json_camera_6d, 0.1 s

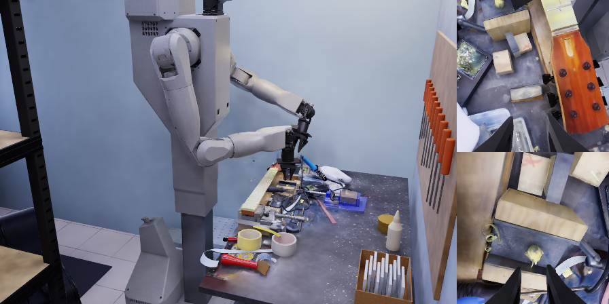R 281 124 2064, 3 95 32, 100 -3 -1, 23. L 345 -12 2224, -30 95 -12, -83 -19 53, 30. Base. Camera 912, 0 -94 -34
{"right": {"position": [0.281, 0.124, 2.064], "rotation": [-0.001, -0.320, 0.948, 1.000, -0.029, -0.009], "gripper": 0.023}, "left": {"position": [0.345, -0.012, 2.224], "rotation": [-0.474, -0.261, -0.841, -0.828, -0.194, 0.526], "gripper": 0.030}, "base": [0.000, 0.000, 0.000]}

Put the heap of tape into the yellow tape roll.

{"right": {"position": [0.285, 0.123, 2.064], "rotation": [0.001, -0.321, 0.947, 0.999, -0.045, -0.016], "gripper": 0.024}, "left": {"position": [0.344, -0.012, 2.224], "rotation": [-0.471, -0.263, -0.842, -0.829, -0.194, 0.525], "gripper": 0.030}, "base": [0.000, 0.000, 0.001]}
